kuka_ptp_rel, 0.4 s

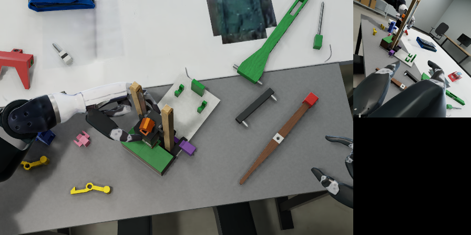R joints 7 -62 32 -25 5 -19 -44, 320 -249 177, 52 84 -16, 77 -38 51, 54, tips 20 84 175, 23 155 191, 2 93 123, -16 98 125, -34 101 121. L joints -54 44 -56 16 -40 -11 -36, 416 56 164, -60 -75 -27, 76 -64 9, 50, tips 12 84 171, 14 152 182, 20 94 118, 37 92 111, 53 94 119. Camera 182 26 1018, 27 -3 -96, -11 -99 0

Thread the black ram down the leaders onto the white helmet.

R: GRIP(57.9)
L: PTP_REL {A1 0.92, A2 -0.93, A3 -0.03, A4 1.76, A5 0.86, A6 -1.58, A7 -0.28}
L: GRIP(0.6)
